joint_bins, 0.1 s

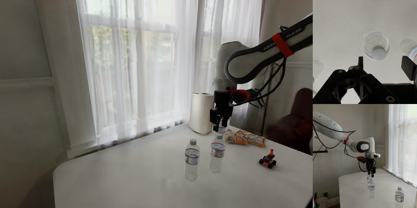R joints 1 -3 5 -127 -2 123 5, 514 48 236, 0 -1 -100, -2 100 -1, 64. Camera 176 628 536, 78 -55 -29, -58 -82 -1

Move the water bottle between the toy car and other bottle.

128 129 128 128 128 129 128 185
